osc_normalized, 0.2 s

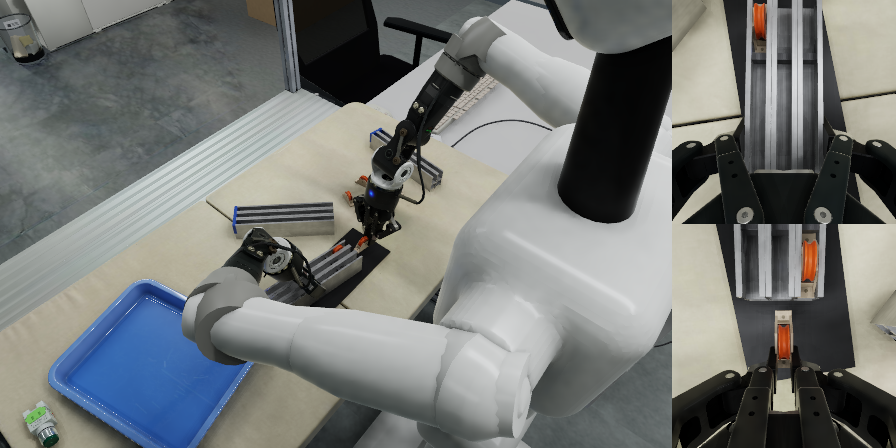R 372 -149 48, 5 21 -98, 98 -18 1, 14. L 400 21 40, -8 -44 -89, -98 18 0, 64. Camera -22 428 881, 43 -50 -75, -76 -65 0

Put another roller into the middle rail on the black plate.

[-0.004, 0.002, 0.002, 0.000, 0.000, 0.000, 0.99, 0.000, 0.000, 0.000, 0.000, 0.000, 0.000, 0.48]
